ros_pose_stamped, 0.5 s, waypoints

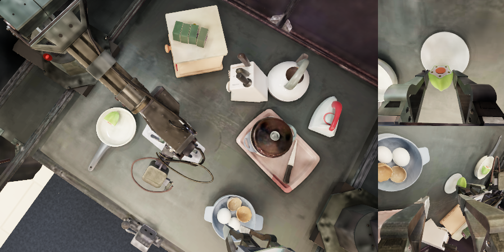R -161 -151 186, 0 57 -82, -27 79 55, 41. L -61 78 54, -1 14 -99, 8 -99 -14, 36. Camera -101 1 726, 14 9 -99, 53 -84 0
right_pose: {position: {x: -0.1612, y: -0.1512, z: 0.1863}, orientation: {x: -0.128, y: 0.945, z: 0.298, w: 0.043}}
right_gripper: {position: 0.0410}
left_pose: {position: {x: -0.0610, y: 0.0782, z: 0.0537}, orientation: {x: -0.997, y: -0.043, z: 0.001, w: 0.071}}
left_gripper: {position: 0.0363}

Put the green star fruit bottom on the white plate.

right_pose: {position: {x: -0.1611, y: -0.1513, z: 0.1862}, orientation: {x: -0.129, y: 0.945, z: 0.297, w: 0.043}}
right_gripper: {position: 0.0418}
left_pose: {position: {x: -0.0591, y: 0.0823, z: 0.0268}, orientation: {x: -0.996, y: -0.044, z: 0.000, w: 0.077}}
left_gripper: {position: 0.0312}
